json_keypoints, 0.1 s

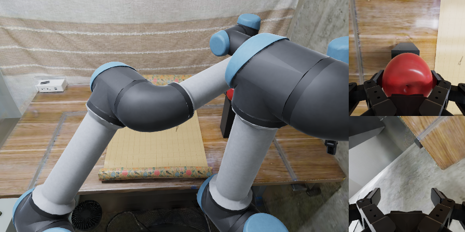R 226 -517 297, -21 -23 -95, 73 -68 1, 85. L 574 -320 244, 0 0 -100, 0 100 0, 73. Camera -203 -12 817, 74 -5 -67, -7 -100 0
{"right": {"points": [251.0, -489.9, 411.4, 187.8, -481.6, 297.1, 264.2, -553.4, 297.7]}, "left": {"points": [573.6, -319.5, 364.1, 573.7, -273.4, 243.9, 573.5, -366.7, 244.4]}}

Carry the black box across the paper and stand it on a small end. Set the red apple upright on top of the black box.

{"right": {"points": [251.0, -489.8, 411.5, 187.8, -481.3, 297.1, 264.2, -553.4, 297.7]}, "left": {"points": [573.6, -319.5, 364.1, 573.7, -282.7, 244.0, 573.5, -357.4, 244.3]}}
